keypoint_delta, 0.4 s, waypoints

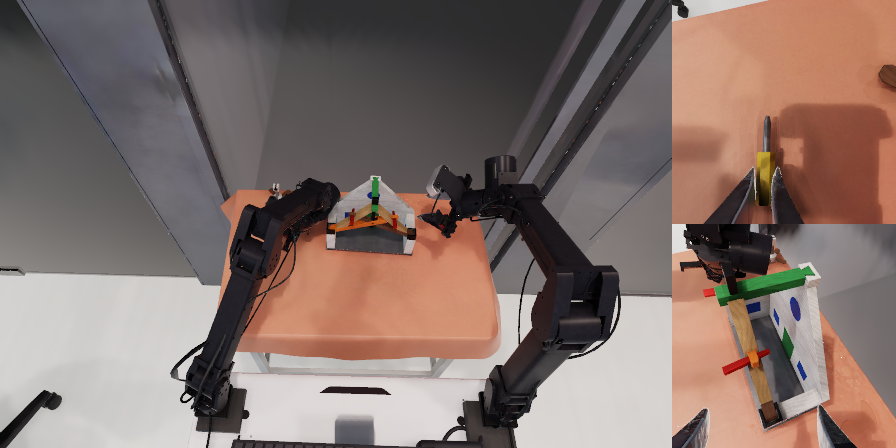R 221 765 572, -69 62 38, 45 -6 89, 60. L -153 970 637, -59 78 18, 28 0 96, 10. Camera 991, 0 82 57, 100 0 0

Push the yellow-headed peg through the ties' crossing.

R512539489525531504487474513 L512438453520498531514498555
